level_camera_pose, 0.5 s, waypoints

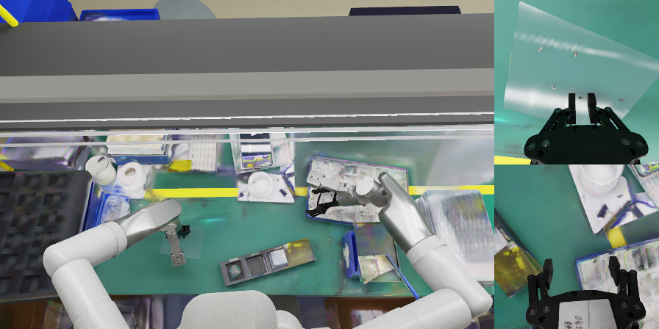R 197 1136 411, -54 82 20, 35 0 94, 69. L -277 1301 340, 0 100 0, -97 0 -24, 14. Camera 1315, -2 90 44, 100 2 0
R549784353446582520535500594069 L431825335500600500403500476014

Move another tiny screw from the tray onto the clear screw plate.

L430810336500600500403500477043
